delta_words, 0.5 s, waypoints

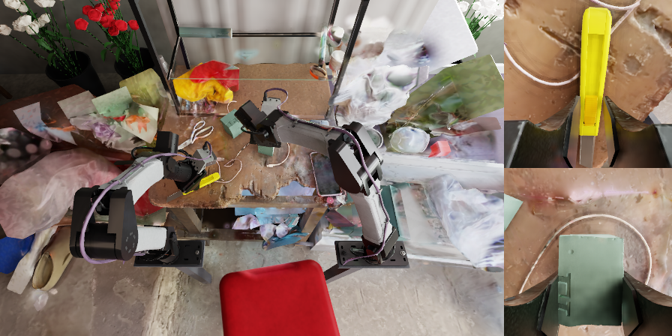R 39 799 551, 13 75 65, 98 -2 -18, 53. L -211 831 392, 44 86 26, 52 -1 -86, 24. Camera 855, -2 88 48, 100 2 0

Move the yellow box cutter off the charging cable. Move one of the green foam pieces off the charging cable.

R right 25 up 58 away 17 ccw 3 close 5 L left 34 up 47 away 38 ccw 8 close 5
